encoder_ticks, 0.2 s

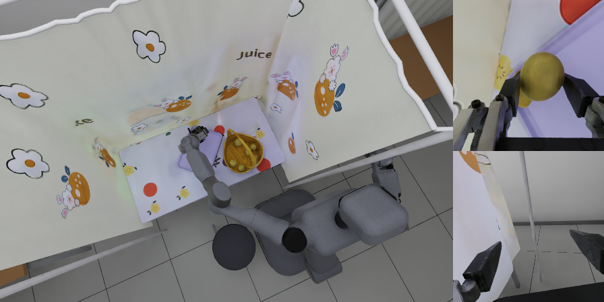R joints -98 64 74 135 40 -34 -24, 418 -328 233, 93 26 -26, 27 -96 0, 88. L joints 148 52 -84 -40 -49 -10 46, 731 389 57, 44 -29 -85, -89 -22 -39, 49. Camera 233 404 1470, 22 -8 -97, -40 -92 -1
929,2779,2887,3588,2499,1660,1771,88,3728,2635,1096,1591,1493,1933,2568,49

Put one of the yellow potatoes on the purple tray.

929,2779,2887,3588,2499,1660,1771,88,3737,2642,1093,1613,1482,1949,2560,4
